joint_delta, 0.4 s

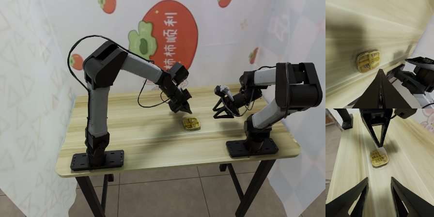R joints -5 63 26 -50 -50 -79, 152 -194 81, 11 76 -64, 97 -21 -9, 49. L joints -58 104 64 -21 21 -71, 178 -81 74, -5 -59 -81, 15 -80 58, 0. Camera -529 105 724, 75 -7 -66, -10 -100 0

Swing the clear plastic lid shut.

R491493514498464457501 L473510439561475459500
